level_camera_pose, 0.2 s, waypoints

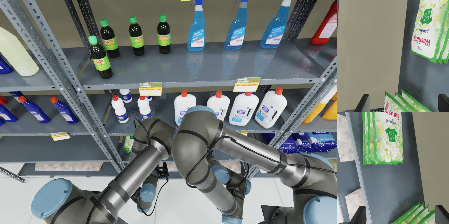R 188 960 494, -3 71 71, 16 -70 70, 88. L -128 972 513, 6 43 90, 11 90 -43, 88. Camera 1227, -4 74 67, 100 5 0
R547740373497571571516430570088 L468743378506543590511590457088

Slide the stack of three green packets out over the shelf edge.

R546744375496569573512428569088 L468747379508542590508590457088
